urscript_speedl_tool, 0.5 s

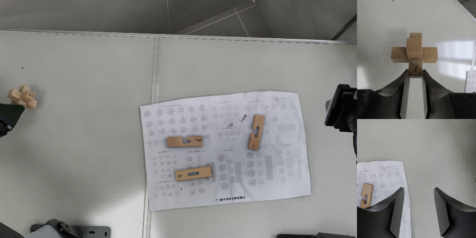R 371 876 182, 1 69 72, 100 4 -5, 47. L -401 941 184, 24 58 78, 80 -57 17, 19. Camera 1028, 0 99 17, 100 0 0

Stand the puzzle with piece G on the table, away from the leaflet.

speedl(in_tool([-0.001, 0.000, 0.001, 0.01, -0.01, 0.01]), a=5) # right
rq_move(116) # right
speedl(in_tool([-0.001, 0.000, 0.000, 0.00, 0.01, 0.00]), a=5) # left
rq_move(255) # left
